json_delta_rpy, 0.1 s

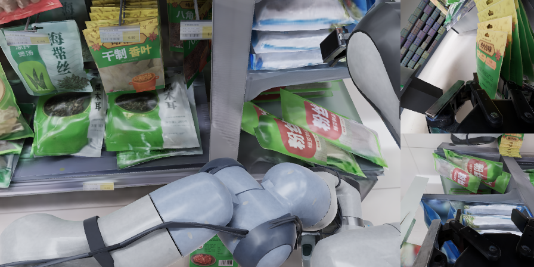R 289 -252 667, 47 -3 -88, -3 100 -4, 88. L 258 -85 79, 20 96 -21, 59 -29 -76, 37. Camera -212 59 1130, 62 -6 -78, -10 -100 0

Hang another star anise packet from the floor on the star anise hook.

{"left": {"grip": 0.43}}
